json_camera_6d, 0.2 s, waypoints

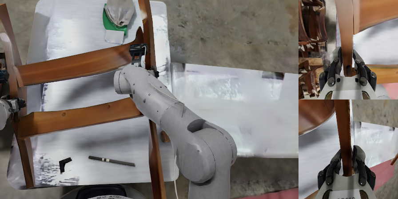R 4 -112 907, 23 -25 94, 97 -4 -25, 27. L -487 8 797, -19 -17 97, 98 -10 17, 28. Camera 1002, 18 -38 -91
{"right": {"position": [0.004, -0.112, 0.907], "rotation": [-0.100, -0.969, -0.228, 0.968, -0.042, -0.247], "gripper": 0.027}, "left": {"position": [-0.487, 0.008, 0.797], "rotation": [-0.072, -0.980, -0.183, 0.979, -0.104, 0.175], "gripper": 0.028}}

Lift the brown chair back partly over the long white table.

{"right": {"position": [0.005, -0.112, 0.908], "rotation": [-0.104, -0.968, -0.230, 0.968, -0.045, -0.249], "gripper": 0.000}, "left": {"position": [-0.487, 0.008, 0.797], "rotation": [-0.073, -0.980, -0.184, 0.980, -0.104, 0.169], "gripper": 0.000}}
